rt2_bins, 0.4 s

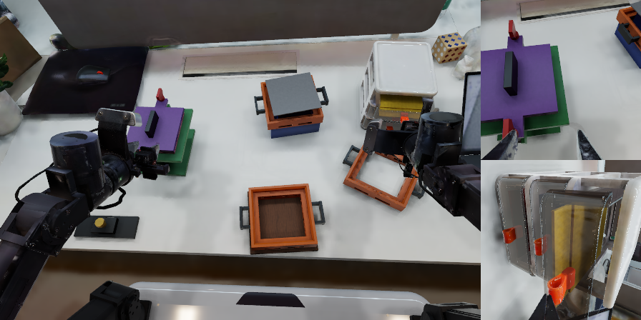R 411 -299 132, 84 -10 -54, 53 -5 84, 0. L 295 256 235, 80 -14 -58, -17 -99 1, 37. Camera -11 -9 742, 48 12 -87, 6 -99 -11

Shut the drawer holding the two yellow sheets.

0 106 130 137 128 128 128 255 128 128 128 128 128 128 145
